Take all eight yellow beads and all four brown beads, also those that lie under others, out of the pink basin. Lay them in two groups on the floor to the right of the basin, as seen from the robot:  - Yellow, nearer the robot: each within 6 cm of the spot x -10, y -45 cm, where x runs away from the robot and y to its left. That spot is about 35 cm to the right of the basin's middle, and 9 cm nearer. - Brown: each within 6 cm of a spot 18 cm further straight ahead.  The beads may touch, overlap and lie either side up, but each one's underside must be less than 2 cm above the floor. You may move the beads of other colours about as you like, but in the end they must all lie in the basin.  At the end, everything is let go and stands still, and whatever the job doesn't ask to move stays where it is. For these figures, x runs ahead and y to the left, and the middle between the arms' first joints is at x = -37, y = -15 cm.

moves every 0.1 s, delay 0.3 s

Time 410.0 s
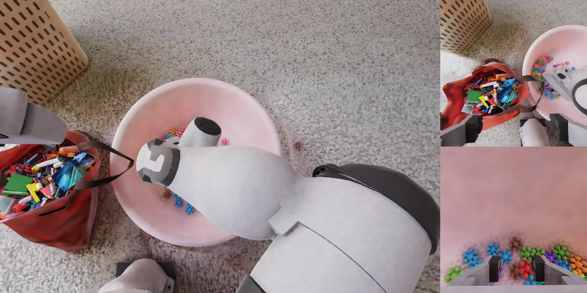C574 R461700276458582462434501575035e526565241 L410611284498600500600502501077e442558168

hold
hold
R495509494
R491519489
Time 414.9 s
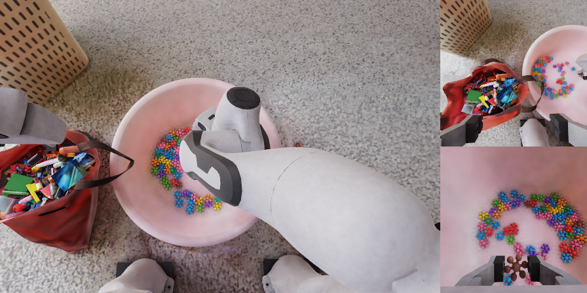C574 R500683296483597482429500570026e544554226 L410611284498600500600502501077e442558168

R556470508509502491500
R535480500505502494500
R520489493502502496500
R509494490501501497500
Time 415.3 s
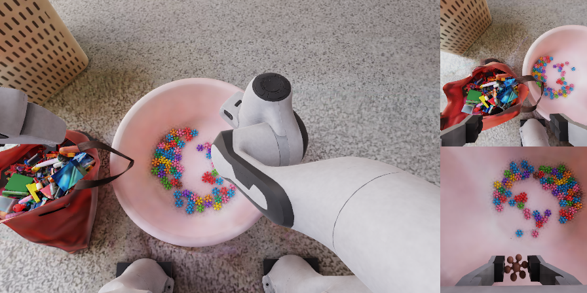C574 R521672305496600497428499569026e552552216 L410611284498600500600502501077e442558168

R506497489
R506497489
R506496489
R505496490
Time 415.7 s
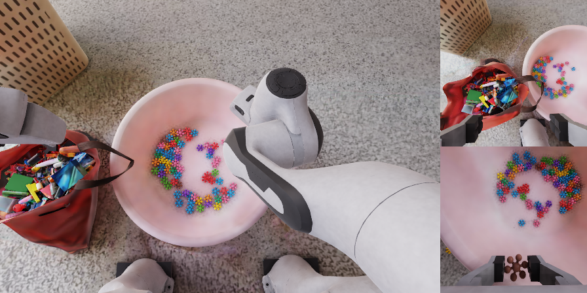C574 R526669307498600500428499569026e554551213 L410611284498600500600502501077e442558168

R504495492
R502496495
R501498498
hold
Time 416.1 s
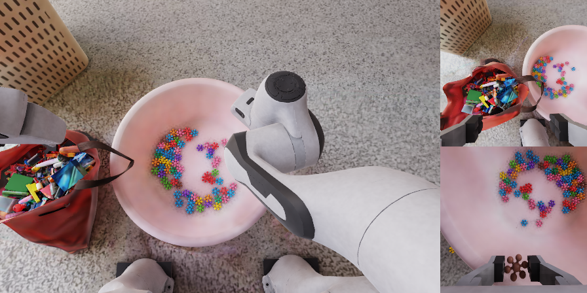C574 R527669305500600500428500570026e554551212 L410611284498600500600502501077e442558168

R500502502
R500502502
R499502503
R499502502
